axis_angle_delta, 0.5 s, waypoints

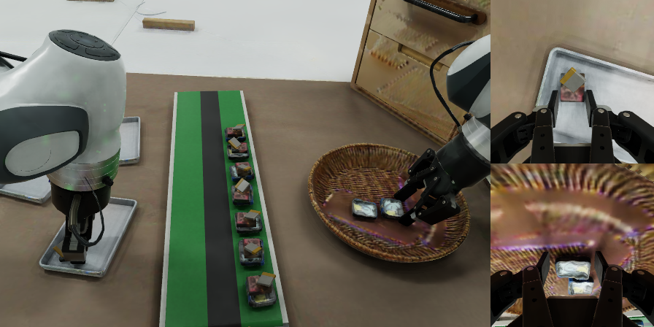R 461 -319 23, 8 41 -91, -98 18 0, 56. L 367 222 17, -4 24 -97, 99 15 0, 34. Camera 6 -17 516, 75 -3 -66, -1 -100 3

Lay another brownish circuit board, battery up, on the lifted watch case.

right position: 0.0 0.1 0.1; rotation: 0.86 0.24 0.45 0.1; gripper: 5.1
left position: 0.0 -0.1 0.1; rotation: 0.15 -0.91 -0.38 0.2; gripper: 3.1
